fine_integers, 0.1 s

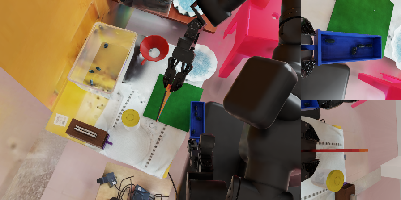R 309 -113 204, 9 86 -51, 99 -12 -2, 4. L 139 29 60, 17 -59 -79, -96 -27 -1, 10. Camera 252 300 1317, 10 -29 -95, -95 -32 0
30892,-11328,20393,-17056,-14928,-9480,433,13886,2871,6023,21135,-16055,7328,1014

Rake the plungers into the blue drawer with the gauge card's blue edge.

34089,-9022,21464,-17323,-14706,-9999,0,14730,4396,6108,22073,-14991,7581,0
